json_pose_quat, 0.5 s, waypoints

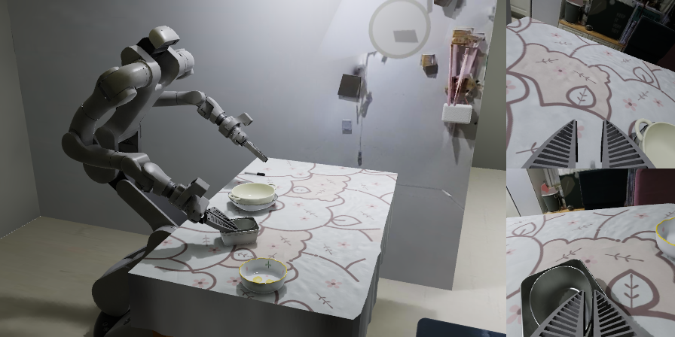R 383 -231 55, 82 19 -53, 14 -98 -14, 9. L 308 311 126, 80 -8 -59, 13 -94 32, 33. Camera 979 -1667 842, -32 88 -34, 94 34 0
{"right": {"position": [0.383, -0.231, 0.055], "rotation": [0.094, -0.876, -0.027, -0.473], "gripper": 0.009}, "left": {"position": [0.308, 0.311, 0.126], "rotation": [0.114, 0.882, 0.133, 0.438], "gripper": 0.033}}

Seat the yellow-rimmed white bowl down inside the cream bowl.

{"right": {"position": [0.385, -0.233, 0.074], "rotation": [0.094, -0.875, -0.028, -0.473], "gripper": 0.008}, "left": {"gripper": 0.034}}
